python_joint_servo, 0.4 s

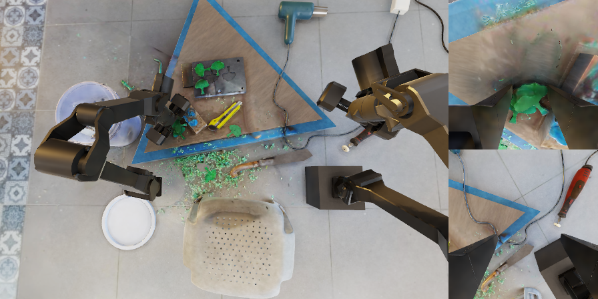R joints 19 69 56 -69 11 48, 210 -271 250, 20 -13 -97, -50 -87 2, 86. L joints -11 101 38 -26 0 -66, 229 261 60, 0 0 -100, 82 -58 0, 45. Camera 55 34 796, 10 5 -99, 0 -100 -5
right.servo_j([0.339, 1.198, 0.974, -1.197, 0.192, 0.844])
right.gripper.move(0.086)
left.servo_j([-0.201, 1.769, 0.655, -0.456, 0.003, -1.159])
left.gripper.move(0.045)

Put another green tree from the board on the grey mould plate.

left.servo_j([-0.191, 1.655, 0.687, -0.596, 0.004, -1.088])
left.gripper.move(0.040)
